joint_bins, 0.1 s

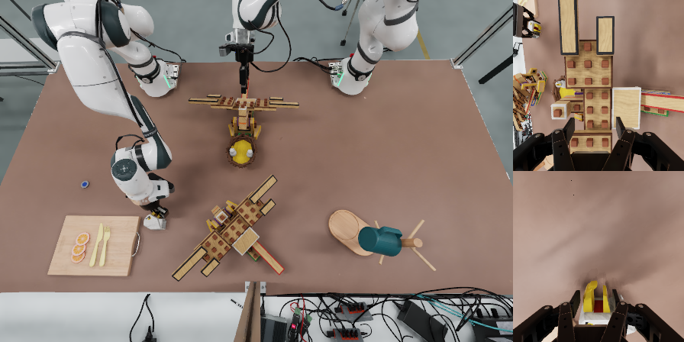R joints 19 41 -9 -104 -8 157 -132, 688 -420 22, 22 -12 -97, 47 88 -1, 56. L joints -61 14 -25 -122 53 127 -27, 175 -38 195, 55 -5 -83, -83 5 -55, 68. Camera 827 28 939, -34 -2 -94, 0 100 -2

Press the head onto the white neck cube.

128 128 128 128 128 128 128 159 128 128 128 128 128 128 128 194
